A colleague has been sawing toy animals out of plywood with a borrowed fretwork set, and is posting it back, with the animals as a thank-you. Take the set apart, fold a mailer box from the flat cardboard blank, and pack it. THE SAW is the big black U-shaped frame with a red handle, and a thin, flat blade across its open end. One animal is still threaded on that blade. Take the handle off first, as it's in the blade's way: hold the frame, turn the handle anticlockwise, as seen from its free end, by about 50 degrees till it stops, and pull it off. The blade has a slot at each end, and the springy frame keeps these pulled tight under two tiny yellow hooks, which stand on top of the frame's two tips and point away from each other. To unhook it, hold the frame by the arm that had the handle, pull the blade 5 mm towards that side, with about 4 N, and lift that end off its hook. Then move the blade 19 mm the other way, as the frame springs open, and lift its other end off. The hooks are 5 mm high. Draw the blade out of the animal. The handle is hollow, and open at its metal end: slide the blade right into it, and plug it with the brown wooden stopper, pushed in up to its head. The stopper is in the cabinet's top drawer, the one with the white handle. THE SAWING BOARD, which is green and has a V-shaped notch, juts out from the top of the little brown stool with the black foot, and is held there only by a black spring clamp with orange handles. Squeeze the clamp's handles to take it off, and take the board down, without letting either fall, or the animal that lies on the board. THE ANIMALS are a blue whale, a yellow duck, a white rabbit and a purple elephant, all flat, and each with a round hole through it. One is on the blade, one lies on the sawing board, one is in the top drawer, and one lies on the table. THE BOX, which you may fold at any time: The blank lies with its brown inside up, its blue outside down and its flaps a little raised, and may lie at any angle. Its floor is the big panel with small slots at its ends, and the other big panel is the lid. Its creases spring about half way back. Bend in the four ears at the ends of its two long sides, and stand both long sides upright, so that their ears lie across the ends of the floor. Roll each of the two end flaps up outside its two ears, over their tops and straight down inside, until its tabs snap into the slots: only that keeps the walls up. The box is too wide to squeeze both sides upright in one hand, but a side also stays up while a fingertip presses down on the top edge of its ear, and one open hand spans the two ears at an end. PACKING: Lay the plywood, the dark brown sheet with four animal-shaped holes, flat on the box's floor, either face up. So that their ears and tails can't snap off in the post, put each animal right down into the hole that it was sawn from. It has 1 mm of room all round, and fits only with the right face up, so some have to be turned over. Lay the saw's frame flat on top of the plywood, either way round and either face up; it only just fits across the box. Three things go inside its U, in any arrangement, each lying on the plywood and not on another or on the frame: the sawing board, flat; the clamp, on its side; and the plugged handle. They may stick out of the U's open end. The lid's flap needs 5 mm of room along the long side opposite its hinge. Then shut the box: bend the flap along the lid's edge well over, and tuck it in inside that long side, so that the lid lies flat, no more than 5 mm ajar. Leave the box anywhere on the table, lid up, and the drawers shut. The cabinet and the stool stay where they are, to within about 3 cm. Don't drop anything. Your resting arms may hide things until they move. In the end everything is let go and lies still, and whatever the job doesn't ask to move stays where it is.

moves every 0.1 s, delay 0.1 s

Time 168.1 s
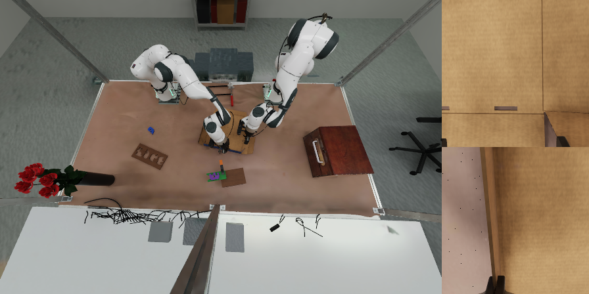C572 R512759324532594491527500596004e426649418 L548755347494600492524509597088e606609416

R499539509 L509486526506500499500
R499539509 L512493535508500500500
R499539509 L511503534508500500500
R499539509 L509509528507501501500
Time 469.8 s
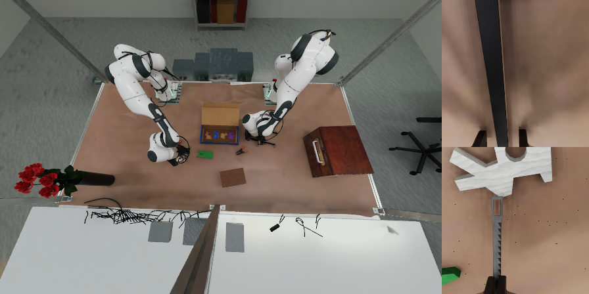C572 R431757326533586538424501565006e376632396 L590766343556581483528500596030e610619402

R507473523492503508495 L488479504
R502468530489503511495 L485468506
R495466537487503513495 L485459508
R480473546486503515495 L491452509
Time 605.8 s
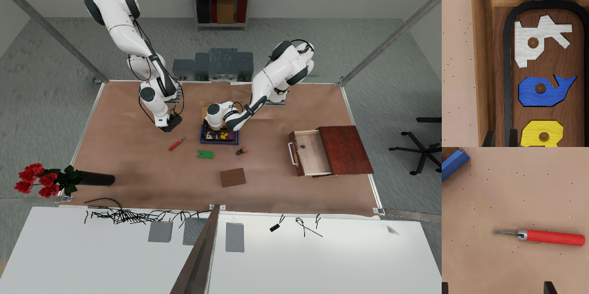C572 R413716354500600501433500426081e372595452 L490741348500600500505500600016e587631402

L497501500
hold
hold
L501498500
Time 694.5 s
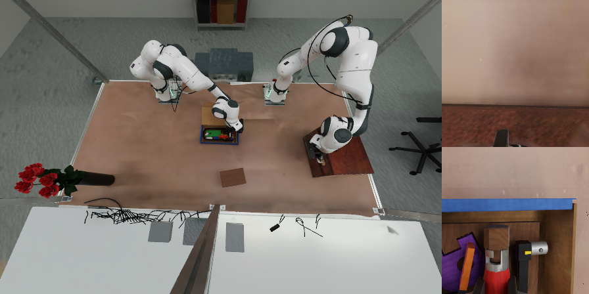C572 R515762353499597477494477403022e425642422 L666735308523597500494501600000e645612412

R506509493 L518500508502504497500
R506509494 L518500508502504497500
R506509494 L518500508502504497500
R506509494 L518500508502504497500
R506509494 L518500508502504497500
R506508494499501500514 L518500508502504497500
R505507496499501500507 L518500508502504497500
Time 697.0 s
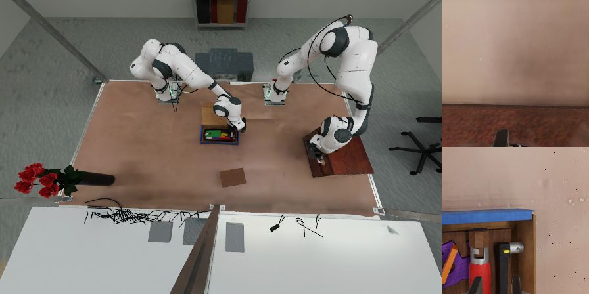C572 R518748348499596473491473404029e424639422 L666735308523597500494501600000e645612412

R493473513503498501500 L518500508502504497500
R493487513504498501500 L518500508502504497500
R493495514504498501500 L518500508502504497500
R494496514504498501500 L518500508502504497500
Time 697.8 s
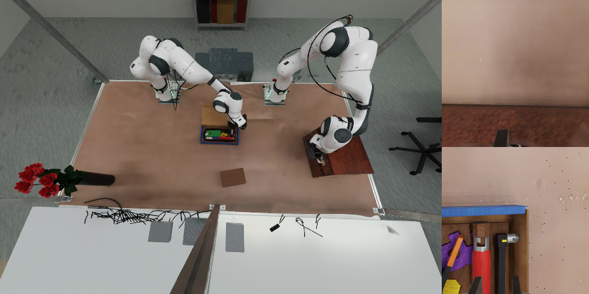C572 R517743350499597474493474404029e422635424 L666735308523597500494501600000e645612412

R497496503 L518500508502504497500
L518500508502504497500
R500503500 L518500508502504497500
R502504500 L518500508502504497500
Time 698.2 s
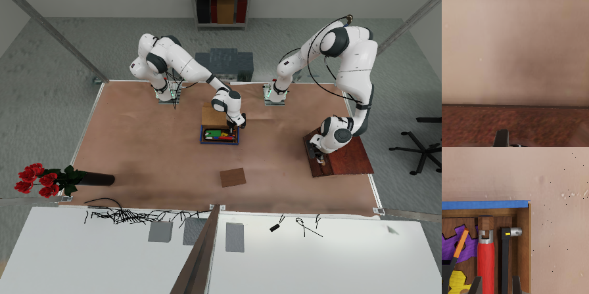C572 R516741351499597476493476403029e420632424 L666735308523597500494501600000e645612412

R503503499 L518500508502504497500
R504502498 L518500508502504497500
R504501498 L518500508502504497500
R504501498 L518500508501504497500
R504501498 L518500508502504497500
R504501498 L518500508502504497500
R504501498 L518500508502504496500
R504502498 L518500508502504496500
R503502498 L518500508502504496500
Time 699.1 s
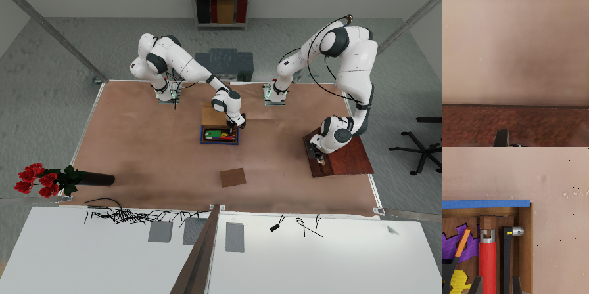C572 R516741352499597476493476403029e420632424 L666735308523597500494501600000e645612412

R503502498 L518500508502504497500
R502502498 L518500508502504496500
R502502498 L518500508502504496500
R501501499 L518500508502504496500
L518500508502504496500
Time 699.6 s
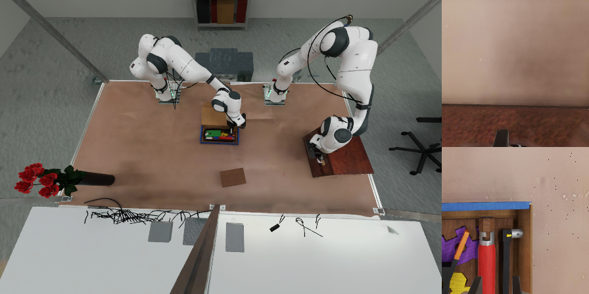C572 R516742351499597476493476403029e421633424 L666735308523597500494501600000e645612412

L518500508502504496500
L518500508502504497500
L518500508502504496500
R493509494505500501472 L518500508502504496500
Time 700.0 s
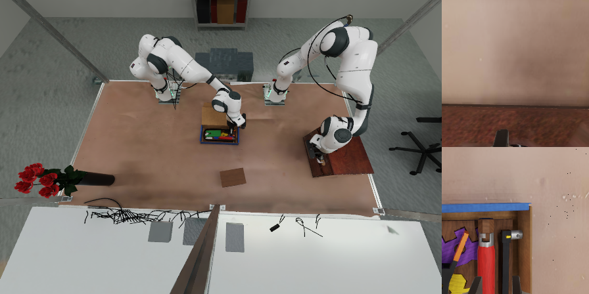C572 R516742351500597476493476403029e421633423 L666735308523597500494501600000e645612412

R486519488511499501472 L518500508502504496500
R479527481516498501473 L518500508502504496500
R476532475519498501488 L518500508502504496500
R480532477517498500500 L518500508502504497500
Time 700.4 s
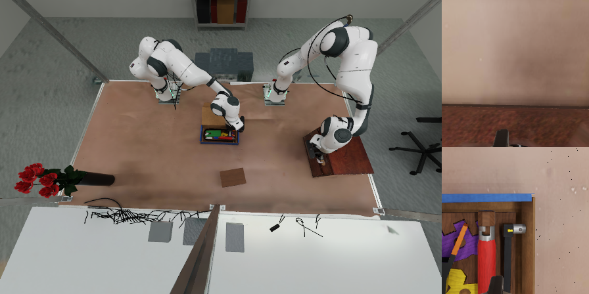C572 R512746349499599485493485401001e420636420 L666735308523597500494501600000e645612412

R486530482515498500500 L518500508502504496500
R495526492510498500500 L518500508502504496500
R501521500506498500500 L518500508502504496500
R504518504503498500500 L518500508502504497500
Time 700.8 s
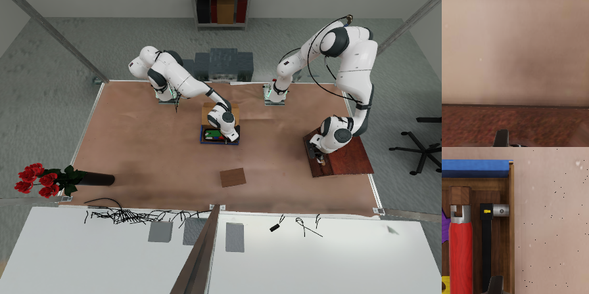C572 R507756342499600498493498400001e419645412 L666735308523597500494501600000e645612412

R504516506 L518500508502504496500
R502515504 L518500508502504496500
R501514502 L518500508502504497500
R502511500 L518500508502504497500
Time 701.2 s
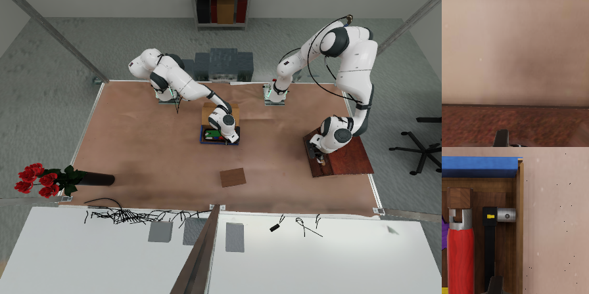C572 R507762343499600500493500400001e420649410 L666735308523597500494501600000e645612412

R502508500 L518500508502504496500
R502508500 L518500508502504497500
R501510500 L518500508502504496500
R501511500 L518500508502504496500
R501513501 L518500508502504497500
R501513503 L518500508502504496500
R502512505 L518500508502504496500
R502512507 L518500508502504496500
R502512509 L518500508502504497500
R501513510 L518500508502504496500
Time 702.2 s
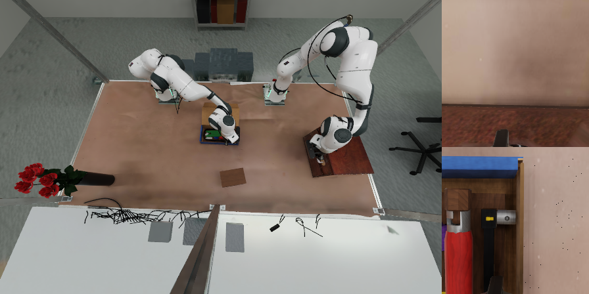C572 R508762343499600500493500400001e420649410 L666735308523597500494501600000e645612412

R500513512 L518500508502504497500
R499513514 L518500508502504496500
R499513515 L518500508502504497500
R498513515 L518500508502504496500
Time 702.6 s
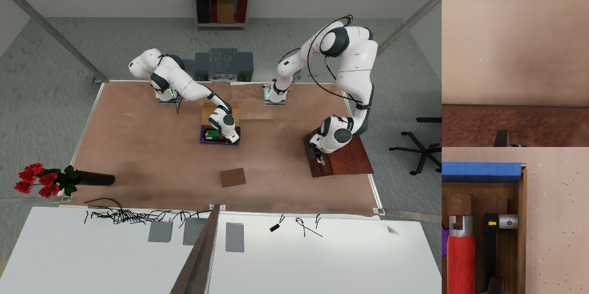C572 R509762344500600499494499400001e420649411 L666735308523597500494501600000e645612412

R497513515 L518500508502504496500
R496513514 L518500508502504496500
R495513514 L518500508502504496500
R495510512 L518500508502504496500
R495507511 L518500508502504496500
R495503510 L518500508502504497500
R495499508 L518500508502504497500
R495486512 L518500508502504496500
R495474515 L518500508502504497500
R494462519 L518500508502504496500
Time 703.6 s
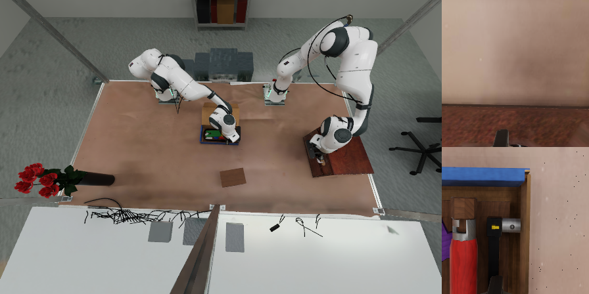C572 R510762344501600499494499400001e420649411 L666735308523597500494501600000e645612412

R492451521 L518500508502504497500
R489446523 L518500508502504496500
R487444524501501503500 L518500508502504496500
R486446525501501503500 L518500508502504497500
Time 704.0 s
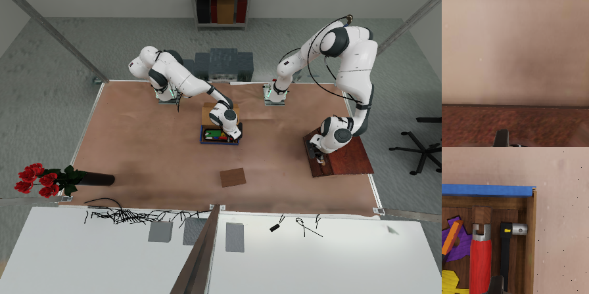C572 R512751346502600499496499400001e419643413 L666735308523597500494501600000e645612412

R485449526501501503500 L518500508502504496500
R485464522502501503500 L518500508502504497500
R485478518502502503500 L518500508502504497500
R486490513501502502500 L518500508502504497500
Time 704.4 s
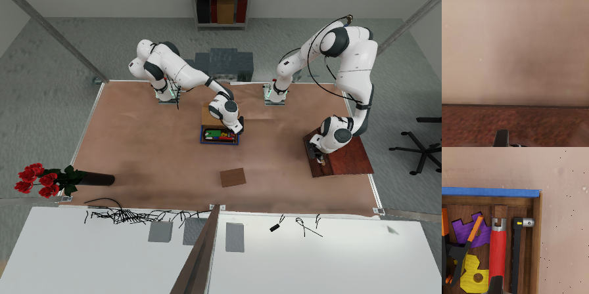C572 R512738350501600499496499400001e416635416 L666735308523597500494501600000e645612412

R487497511501502502500 L518500508501504496500
R488498510 L518500508501504496500
R489496508 L518500508501504496500
R490494507 L518500508502504497500
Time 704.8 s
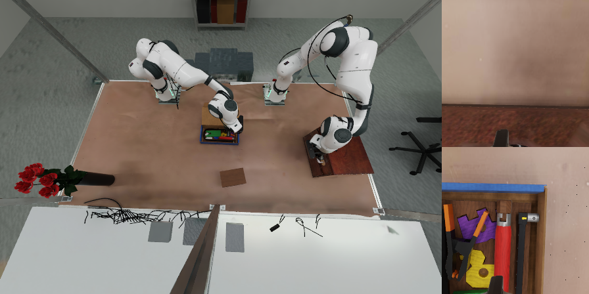C572 R510738352500600500495500400001e416633417 L666735308523597500494501600000e645612412

R492494505 L518500508502504497500
R494496504 L518500508501504497500
R497499502 L518500508501504497500
L518500508502504497500
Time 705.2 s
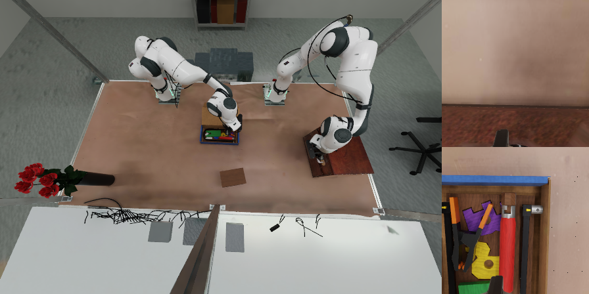C572 R508735354499600500494500400001e414631418 L666735308523597500494501600000e645612412

R502503499 L518500508502504496500
R503503498 L518500508502504496500
R504502498 L518500508502504496500
R503502498 L518500508502504496500
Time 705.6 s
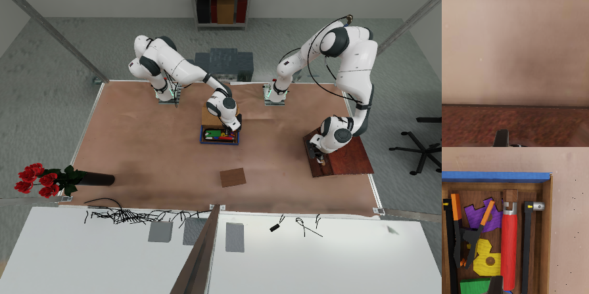C572 R507736354499600500494500400001e414630418 L666735308523597500494501600000e645612412

R503502498 L518500508502504496500
R503502498 L518500508502504496500
R502502498 L518500508502504496500
R502502498 L518500508502504496500
R502502498 L518500508502504496500
R502502498 L518500508502504496500
R502502498 L518500508502504496500
R502501498 L518500508502504496500
R502500498 L518500508502504496500
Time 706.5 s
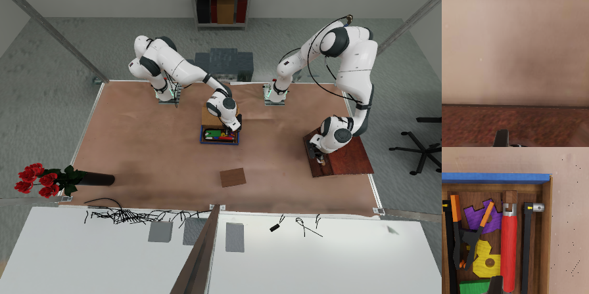C572 R508736354500600500494500400001e414631418 L666735308523597500494501600000e645612412

R502500498 L518500508502504496500
L518500508502504496500
L518500508502504496500
L518500508502504496500
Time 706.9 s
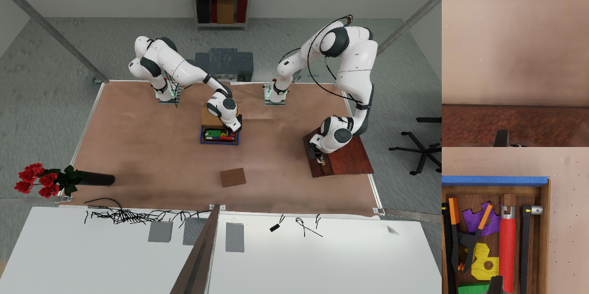C572 R509736353500600500494500400001e414631417 L666735308523597500494501600000e645612412

L518500508502504496500
L518500508502504496500
R497511494493499501500 L518500508502504496500
R495523487487500502500 L518500508502504496500
R493534481481500502500 L518500508502504496500
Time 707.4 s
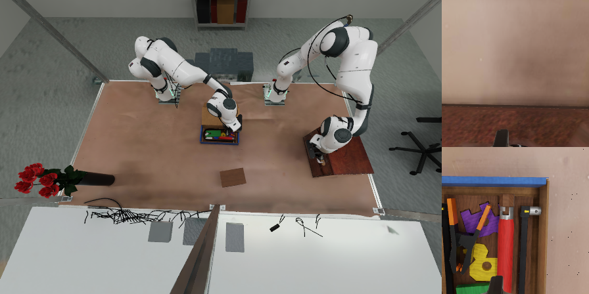C572 R509738351500600496494496400001e415632418 L666735308523597500494501600000e645612412

R491541481478501502500 L518500508502504496500
R490542482478500502500 L518500508502504496500
R489539482478500502500 L518500508502504496500
R490533485484500502500 L518500508502504496500
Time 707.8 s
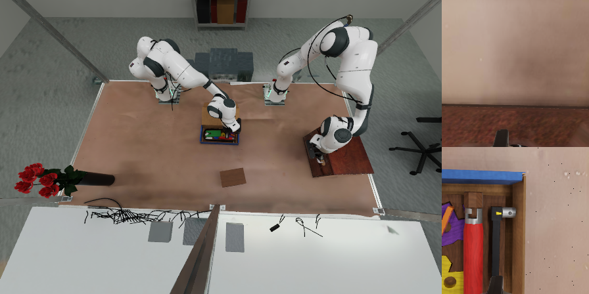C572 R508749346499598478494478403001e418634419 L666735308523597500494501600000e645612412

R492527487489501501500 L518500508502504496500
R494522489493501501500 L518500508502504496500
R495519488495500500500 L518500508502504496500
R496512489496500500500 L518500508502504496500
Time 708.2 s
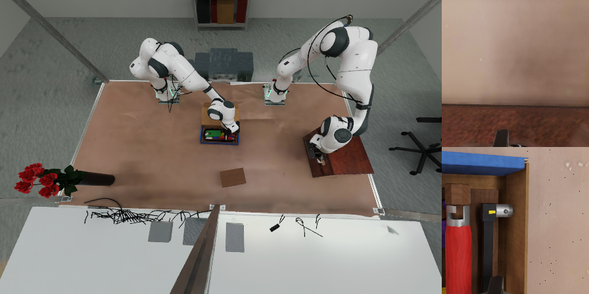C572 R506759344497595469494469405001e421638420 L666735308523597500494501600000e645612412

R498509491496500500500 L518500508502504496500
R499508492496500500500 L518500508502504496500
R499509494497500500500 L518500508502504496500
R499511495497500500500 L518500508502504496500
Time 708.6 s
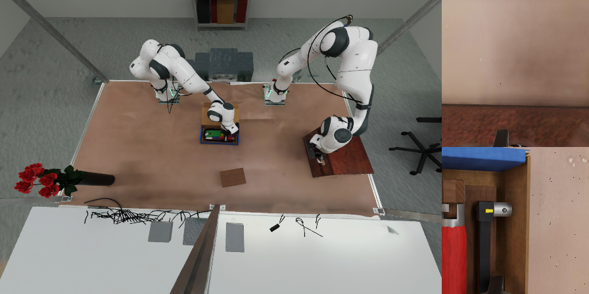C572 R506762342497595468494468405001e422640419 L666735308523597500494501600000e645612412

R499510497 L518500508502504496500
R499509498 L518500508502504496500
R498509501 L518500508502504496500
R498508503 L518500508502504496500
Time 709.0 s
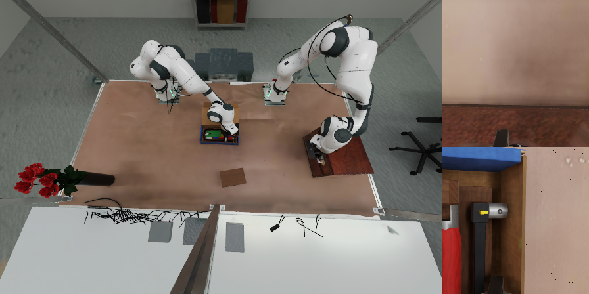C572 R506763341497595467494467406001e422640419 L666735308523597500494501600000e645612412

R498508505 L518500508502504496500
R498508506 L518500508502504496500
R498508508 L518500508502504496500
R498508509 L518500508502504496500
R498508510 L518500508502504496500
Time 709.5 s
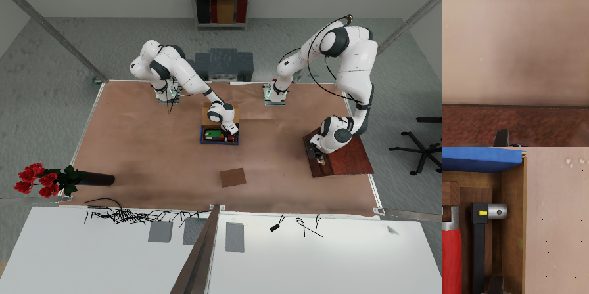C572 R506763341497594467494467406001e423640419 L666735308523597500494501600000e645612412

R497508511 L518500508502504496500
R496508510 L518500508502504496500
R496508509 L518500508502504496500
R495508509 L518500508502504496500
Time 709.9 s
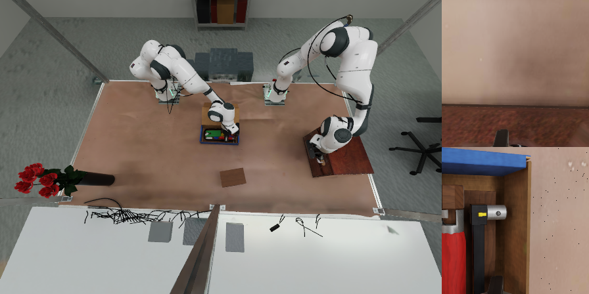C572 R507763342497594467494467406000e423640420 L666735308523597500494501600000e645611412

R495508508 L518500508502504496500
R495508508 L518500508502504496500
R495508508 L518500508502504496500
R494508508 L518500508502504496500
R494508508 L518500508502504496500
R494508508 L518500508502504496500
R494508508 L518500508502504496500
R494508508 L518500508502504496500
R494508508 L518500508502504496500
R494504508 L505494508502504496500
R494500508 L491487507502504496500
R494496507 L479482507502504496500
R494489509 L471471509502504497500
R495482510 L467464511502502497500
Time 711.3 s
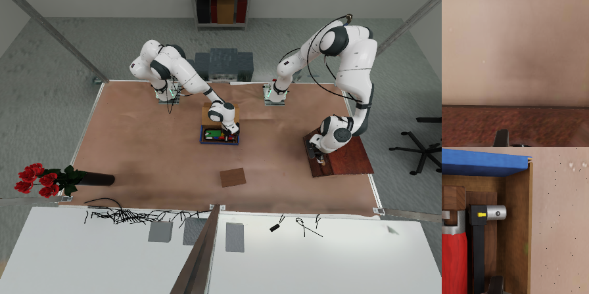C572 R507763342497594467494467406000e423640420 L663732307523597499495502600000e644611413

R494477511 L469463513502500498500
R493468513 L466470519502497498500
R490460514 L462479524502494499500
R487457516 L459488527501493499500
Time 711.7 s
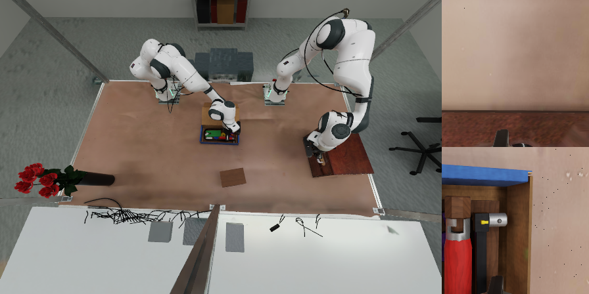C572 R510758344499594466495466406000e422638421 L652720307524597499495503600000e638607418

R481458517 L456496531501492499500
R476462518 L456500534501491499500
R471466519 L456501535501490499500
R473474517 L468501531501492499500
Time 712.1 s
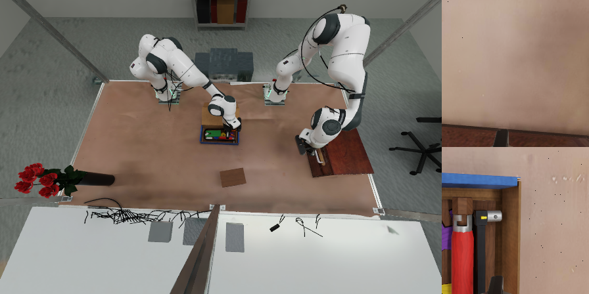C572 R508749346499594466495466406000e420632424 L638719312523597500486504599000e634604421

R464478517501501501500 L469500530501492499500
R456481518502501500500 L467500531501492499500
R448481518 L462500533501491499500
R454483515 L470500529501493499500
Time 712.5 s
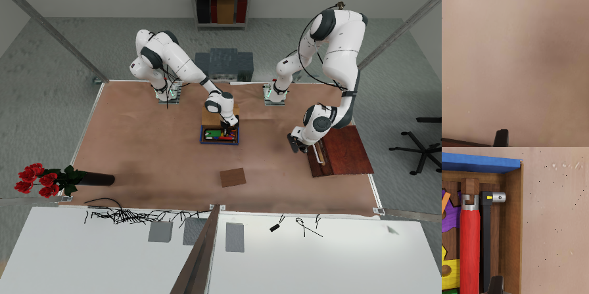C572 R503745348498594466495466406000e416626426 L629719316521598501479504598000e631603423

R451482515501500498540 L468499530501492498500
R449482516501500498540 L467499530501491498500
R444483517501499498540 L463500532500490499500
R451484516501499498540 L470500528501493499500
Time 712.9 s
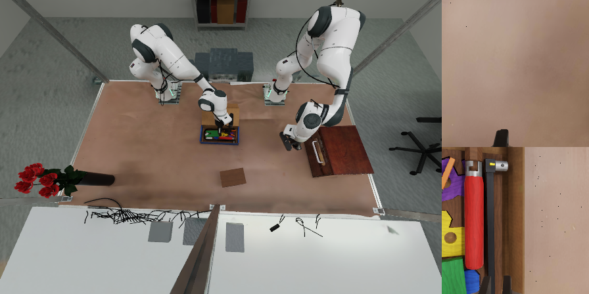C572 R492742351499595468492468405026e409618428 L616719322520598502469505595000e627602426

R449484516501499498540 L470500529501493498500
R447483517501498498532 L469499530500492498500
R443483518501498498520 L464499531500491498500
R451484516501498498508 L472499528500493498500
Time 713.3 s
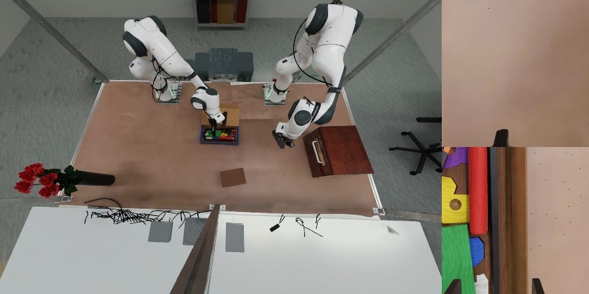C572 R483741353500595469492470405066e403613430 L606719326519598502462505593000e625601428

R449483517 L471499529500493498500
R448483518501498498500 L470499529500491498500
R445483519501498498500 L466500531500490498500
R453485517 L474500527500493498500
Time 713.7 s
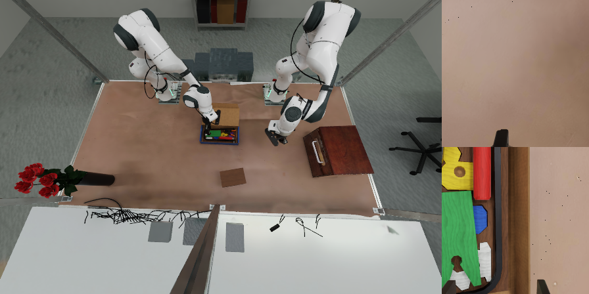C572 R472738355501595470492471405070e396607433 L595719331517598502455506589000e622600430

R451484518502499497500 L472500528500493498500
R449484519502499497500 L471500528500492498500
R445483520502500497500 L467499530500490498500
R453485518502500497500 L475499526500493498500
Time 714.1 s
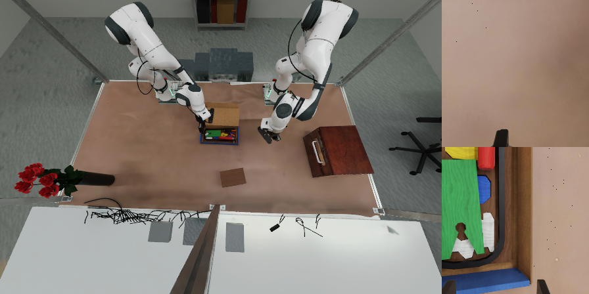C572 R459736357503596472493472404070e388602438 L582719337516599503446506584000e620600431

R452484520502500497500 L473499526500493498500
R451484521502500496500 L472499526500492498500
R447484521502500496500 L467499528500490498500
R454486519501500496500 L474499524500492498500
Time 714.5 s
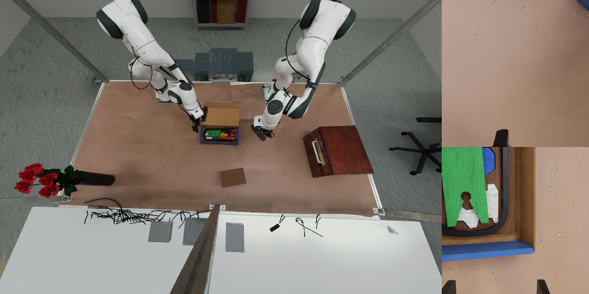C572 R448733360504596474492474404070e381599442 L572719342514599503439506579000e618600431

R453485520501500496500 L471499524500492498500
R452485521501500496500 L469499523500492498500
R448485522501499496500 L464499524500491498500
R456487520501500496500 L471499520500493498500
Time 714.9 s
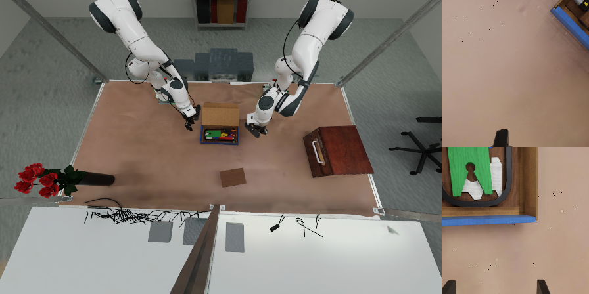C572 R437731362505597475492475403070e375597448 L562718347514599503433508574000e616600432

R469489518500500496500 L469500522501493499500
R481491516500500496500 L467501523501491500500
R489494514500500497500 L463502525501490500500
R492496512500500497500 L471503520502493499500
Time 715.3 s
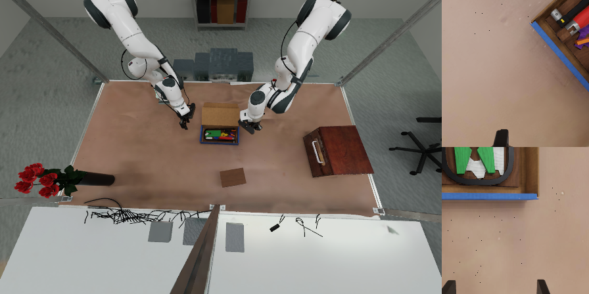C572 R431729363506597475492475403070e370595452 L552717353513599502427508567000e614600433

R492496511 L470504524502493499500
R492496511 L470505528502492500500
R492496511 L467505532501490500500
R493496509 L475504526501493500500
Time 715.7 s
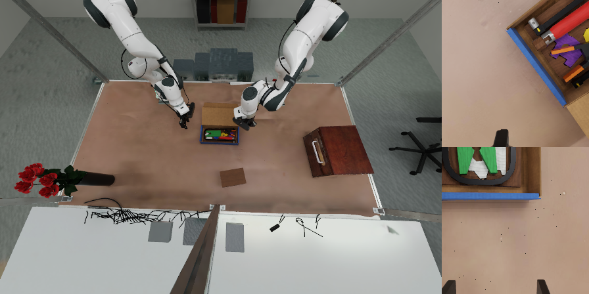C572 R430729365507597475492476403070e369595453 L542718360512599502421508561000e612600433

R496496506 L476504529501493499500
R499497503 L477505533500492500500
L475507538500490500500
R503501499 L481507532500493499500
